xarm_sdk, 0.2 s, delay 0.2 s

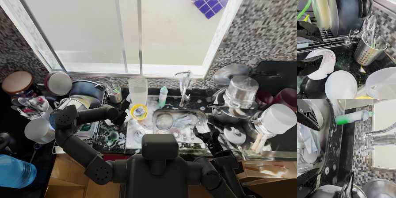R 402 -353 245, 92 20 -35, 21 -98 -1, 95. L 452 332 273, 51 48 -72, -21 -74 -64, 37. Camera -119 48 1413, 53 -1 -85, 2 -100 2
right.set_servo_cartesian([401.8, -353.3, 244.6, -179.1, -69.6, 11.3])
right.set_gripper_position(850)
left.set_servo_cartesian([451.7, 332.1, 272.7, -138.1, -16.0, -30.1])
left.set_gripper_position(333)

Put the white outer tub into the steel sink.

right.set_servo_cartesian([401.7, -353.3, 244.4, -179.2, -69.6, 11.5])
right.set_gripper_position(847)
left.set_servo_cartesian([469.1, 350.7, 237.7, -138.1, -16.4, -26.6])
left.set_gripper_position(343)
